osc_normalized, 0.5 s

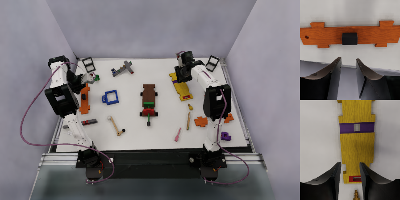R 478 -199 93, 49 13 -86, 26 -96 1, 35. L 407 450 93, 5 -25 -97, -98 -19 0, 29. Camera -184 -1 961, 51 1 -86, 0 -100 -1

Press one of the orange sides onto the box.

[0.039, -0.060, -0.018, -0.006, 0.019, 0.018, 0.24, -0.001, 0.005, 0.001, 0.002, 0.004, -0.006, 0.37]
